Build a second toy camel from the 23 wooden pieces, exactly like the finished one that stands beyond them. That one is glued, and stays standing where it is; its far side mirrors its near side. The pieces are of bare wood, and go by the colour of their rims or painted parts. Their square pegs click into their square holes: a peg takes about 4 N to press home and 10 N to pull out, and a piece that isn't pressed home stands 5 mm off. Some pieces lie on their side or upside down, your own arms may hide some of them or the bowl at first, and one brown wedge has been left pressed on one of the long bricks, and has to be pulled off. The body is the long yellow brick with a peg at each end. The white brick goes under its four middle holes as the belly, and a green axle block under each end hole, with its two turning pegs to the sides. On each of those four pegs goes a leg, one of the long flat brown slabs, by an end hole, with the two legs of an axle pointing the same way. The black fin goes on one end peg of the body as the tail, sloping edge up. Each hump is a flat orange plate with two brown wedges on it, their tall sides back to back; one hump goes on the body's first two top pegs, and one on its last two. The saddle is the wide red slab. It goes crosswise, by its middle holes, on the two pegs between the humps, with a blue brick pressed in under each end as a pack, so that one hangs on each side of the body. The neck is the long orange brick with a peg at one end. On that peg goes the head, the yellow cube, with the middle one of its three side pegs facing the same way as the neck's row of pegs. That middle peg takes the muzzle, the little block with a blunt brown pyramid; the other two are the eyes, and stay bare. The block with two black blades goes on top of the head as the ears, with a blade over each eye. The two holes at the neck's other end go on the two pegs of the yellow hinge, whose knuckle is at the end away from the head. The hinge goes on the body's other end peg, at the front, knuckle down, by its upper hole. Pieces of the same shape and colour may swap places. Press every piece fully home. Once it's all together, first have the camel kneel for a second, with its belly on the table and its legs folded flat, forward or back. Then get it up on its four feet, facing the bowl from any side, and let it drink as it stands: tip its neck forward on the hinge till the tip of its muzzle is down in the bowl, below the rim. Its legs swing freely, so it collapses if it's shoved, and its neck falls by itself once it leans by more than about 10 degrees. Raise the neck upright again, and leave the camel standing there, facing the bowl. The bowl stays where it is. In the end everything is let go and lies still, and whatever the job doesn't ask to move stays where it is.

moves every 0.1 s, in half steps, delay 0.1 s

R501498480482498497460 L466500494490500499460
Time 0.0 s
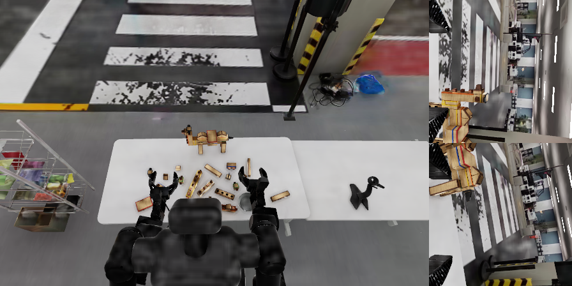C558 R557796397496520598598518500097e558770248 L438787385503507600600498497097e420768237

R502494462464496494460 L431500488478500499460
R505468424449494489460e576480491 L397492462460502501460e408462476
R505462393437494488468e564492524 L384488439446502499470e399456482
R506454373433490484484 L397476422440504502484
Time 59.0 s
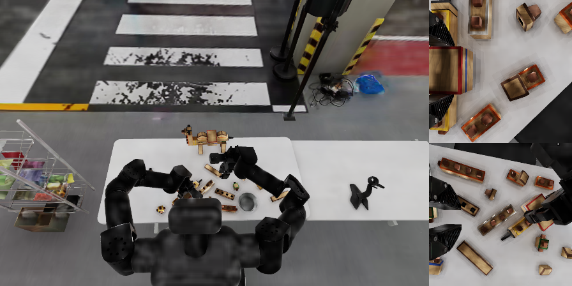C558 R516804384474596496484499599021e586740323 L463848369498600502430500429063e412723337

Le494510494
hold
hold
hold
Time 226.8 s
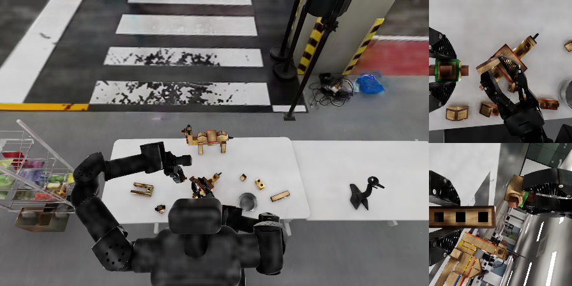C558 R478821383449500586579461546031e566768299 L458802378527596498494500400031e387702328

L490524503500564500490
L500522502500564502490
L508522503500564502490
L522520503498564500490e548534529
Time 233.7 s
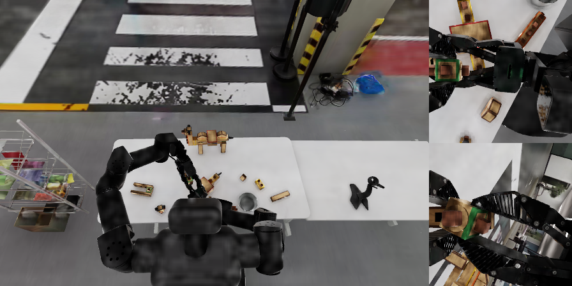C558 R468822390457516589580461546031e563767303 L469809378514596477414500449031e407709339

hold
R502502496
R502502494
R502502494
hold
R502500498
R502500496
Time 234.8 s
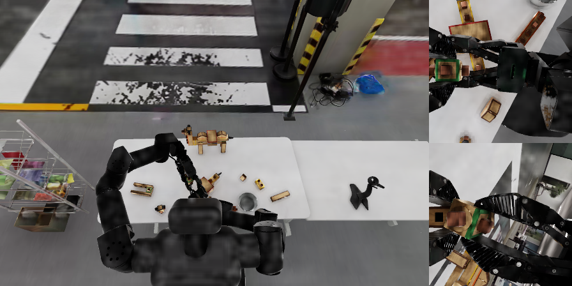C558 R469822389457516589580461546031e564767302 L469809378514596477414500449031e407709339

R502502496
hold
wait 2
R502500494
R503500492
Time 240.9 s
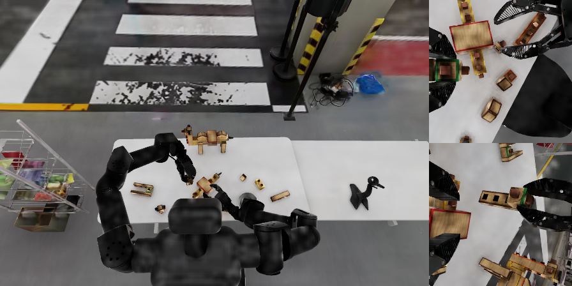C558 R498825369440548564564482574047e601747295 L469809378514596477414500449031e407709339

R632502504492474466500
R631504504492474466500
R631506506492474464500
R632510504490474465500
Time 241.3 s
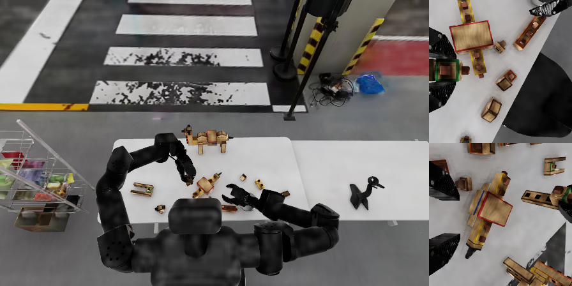C558 R525827367442567547542475587047e613730293 L469809378514596477414500449031e407709339

R633510508490474467500
R637514509492476466500
R637516509492476464500
R635516507490474465500
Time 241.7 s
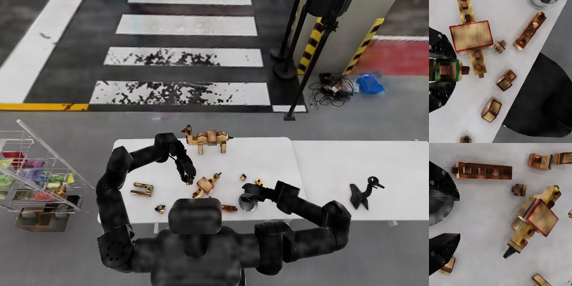C558 R551830366453583530517476595047e617721292 L469809378514596477414500449031e407709339

R633516510490474465500
R635520511490474465500
R633526510490472463500e493516510
R629528510490472463500e489524515
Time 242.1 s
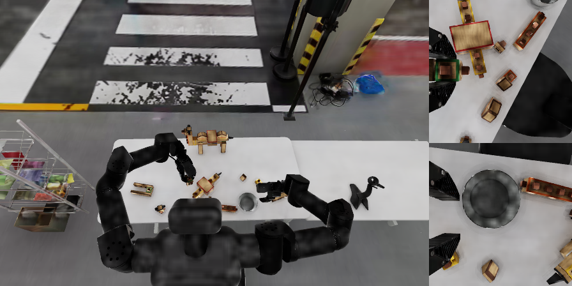C558 R578834366472595513490483598047e616719293 L469809378514596477414500449031e407709339

R613542507487470459500
R605554505485466455500
R549548507490480475500
R514538507497496492500
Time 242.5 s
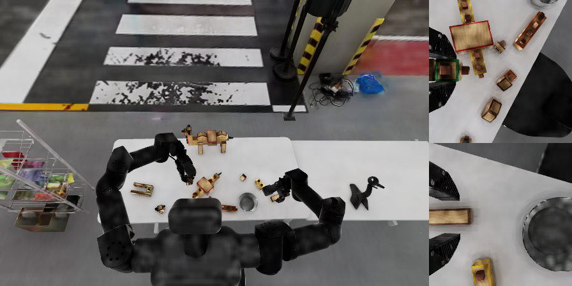C558 R600843366499600501465499594047e613725298 L469809378514596477414500449031e407709339

R502520504
R502508502
hold
hold
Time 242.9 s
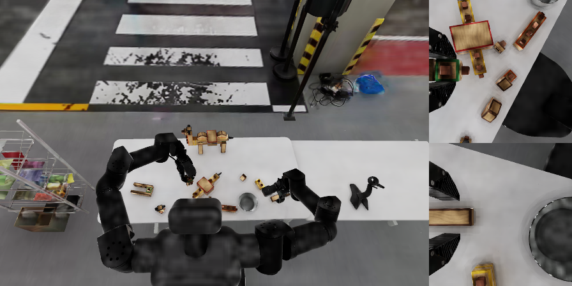C558 R601847367501600500465500594047e610728301 L469809378514596477414500449031e407709339

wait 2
R500520500500500502508
R500534500500500502508
R502530496500500500506
R500524498
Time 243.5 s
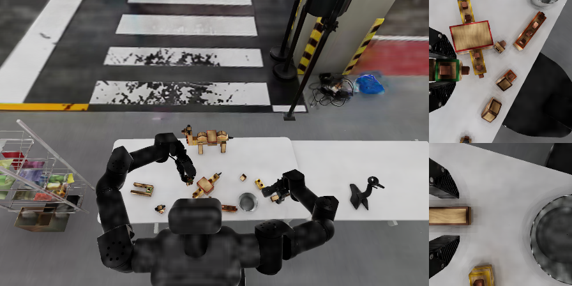C558 R601851367500600501464499593053e609730302 L469809378514596477414500449031e407709339

R500522500
R500522498
R502514498
R502512498
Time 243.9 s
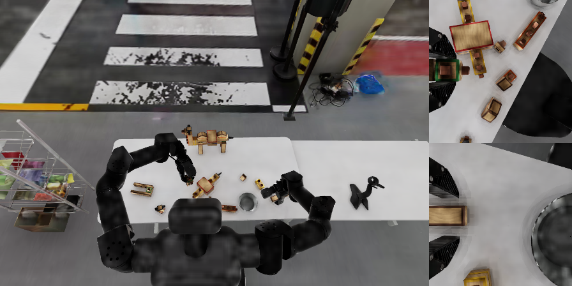C558 R601855367500600501464499593054e607733303 L469809378514596477414500449031e407709339

R500514500
R500514498
R500512498
R502512498
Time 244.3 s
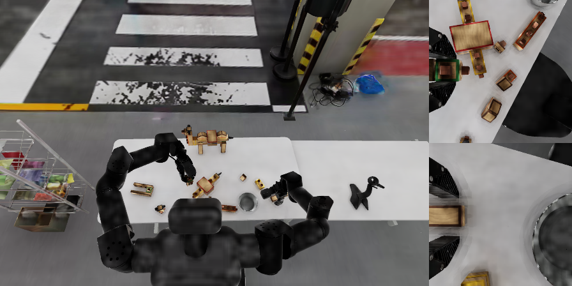C558 R601857367500600501464499593054e606734304 L469809378514596477414500449031e407709339

R500508498
hold
hold
hold
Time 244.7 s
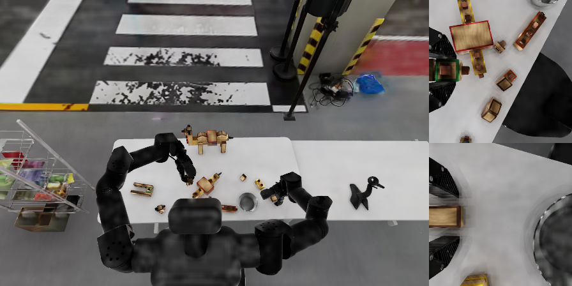C558 R601858367500600501464499593054e605735304 L469809378514596477414500449031e407709339

R500500500500500500462
R500500500500500500462
R500500500500500500471
R500500500500500500487
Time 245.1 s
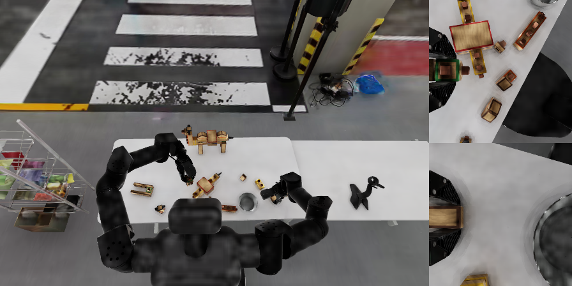C558 R601858367500600501464499593031e605735304 L469809378514596477414500449031e407709339

R500500500500500500487
R500500500500500500487
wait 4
R500484500 L497496484500492500490
R500468500 L496494468498486500490
R494430502502504506490 L495488448498484498490
R486402505505508514490 L494486436500482498490
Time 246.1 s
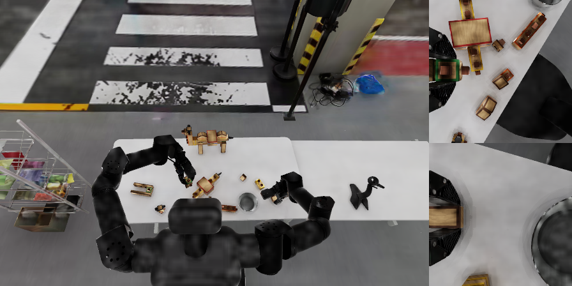C558 R600854366499600500465500594031e608732302 L468809374515596477418499443031e402708337

R464382502508514524490 L492486440500482498490
R442380496508518532490 L497488450500484498490
R415394487510520537490 L500494476500492498490
R403410480511520539490 L501496492
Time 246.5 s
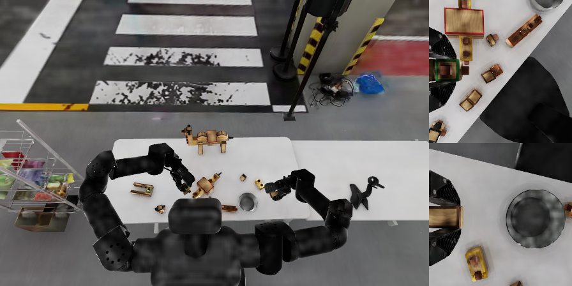C558 R591832365480598506478489597031e616719293 L467807364519596479426500433031e393704332

R388426471509520540490
R382436471511522539490
R376448470509522542490
R373456464507520542490
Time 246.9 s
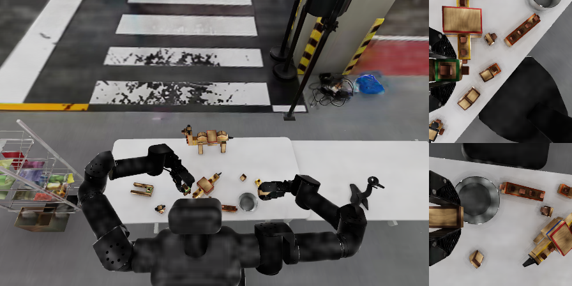C558 R568817362455587520500478597031e620709285 L467807363519596479426500433031e392704332

R369464464509520542490
R367470464509520542490
R367476462507522542490
R363480465507522542490
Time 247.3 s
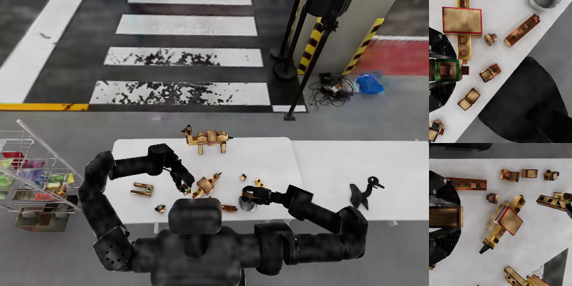C558 R542809357436568536524473593031e621709283 L467806363519596479426500433031e392704332

R361484463507520544490
R359486465507520544490
R362494467505522544490
R360494471507522546490e449632487
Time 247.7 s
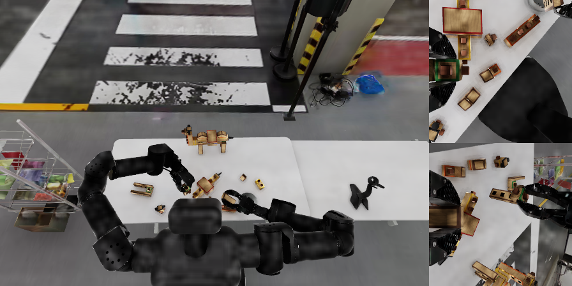C558 R515805353426543552547477585031e617723285 L467806364519596479426500433031e392704332

R364504477507524548490e426650473
R371508486507528550490
R380520502507528548490
R391528517507526546490
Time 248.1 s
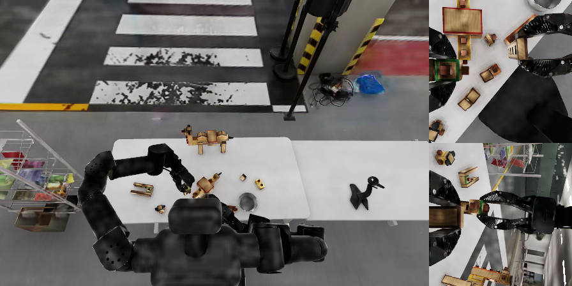C558 R487805350427513567567491574031e601750282 L467806364519596479426500433031e392704332

R429524525504516524490
R464514530500506506490
R492500525
R497496512
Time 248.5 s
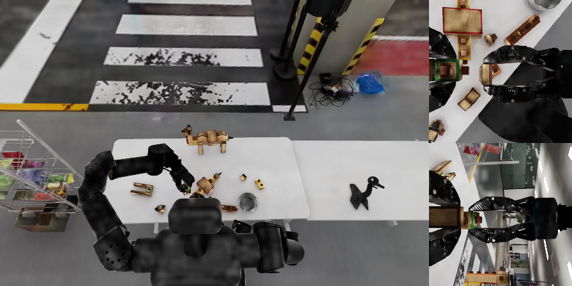C558 R474808353433501574574501567031e583766281 L467806364519596479426500433031e392704332

R500498504
R500498504
R500498504
R500498504
R500496504
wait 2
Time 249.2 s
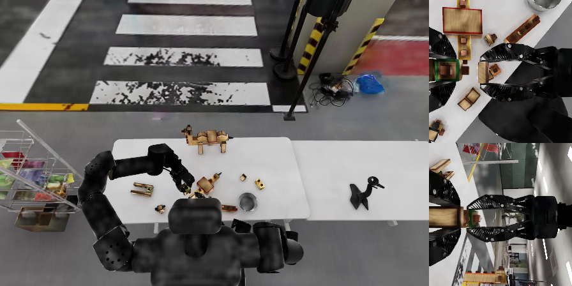C558 R474808354433500574574501567031e582766281 L467806364519596479426500433031e392704332

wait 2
R498498506
R495498510500500498490
R495498510
R494496506
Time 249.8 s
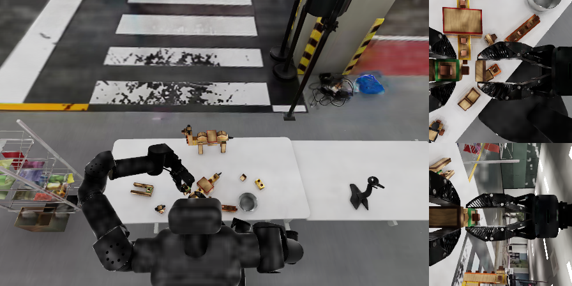C558 R474808356433501574574500567031e582766282 L467806364519596479426500433031e392704332

R496498506500500498490
R496498504
hold
hold
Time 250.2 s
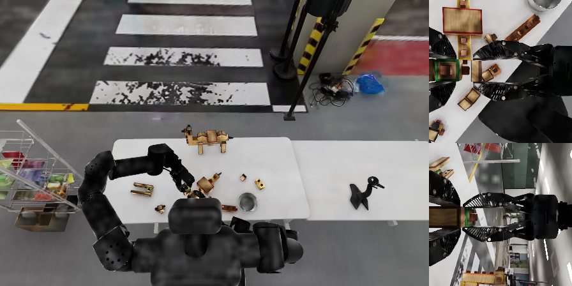C558 R473807357433501574574500567031e582766282 L467806364519596479426500433031e392704332

hold
R502500502
R502498504
R500498504
R498500502
R496500502
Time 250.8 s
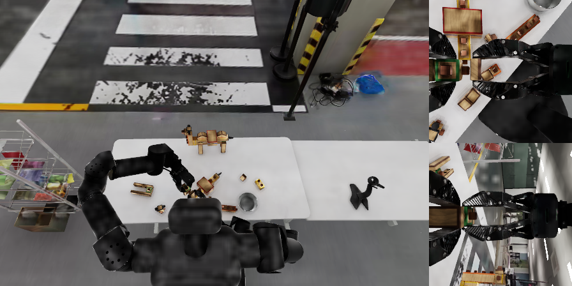C558 R473807357433501574574499567031e582765283 L467806364519596479426500433031e392704332

R496500502
R496502504
R496502504
R496500504
